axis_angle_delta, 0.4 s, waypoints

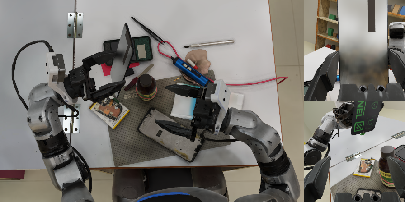R 246 -26 167, 40 91 -3, 86 -39 -31, 83. L 326 65 210, 18 -95 24, -95 -11 30, 72. Camera 88 27 905, 22 -3 -97, -14 -99 0

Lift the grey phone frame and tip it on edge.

right position: -1.2 1.6 -8.2; rotation: -0.97 0.17 -0.16 32.8; gripper: 8.4
left position: -0.7 5.6 -5.4; rotation: 0.99 -0.11 -0.04 30.6; gripper: 5.8
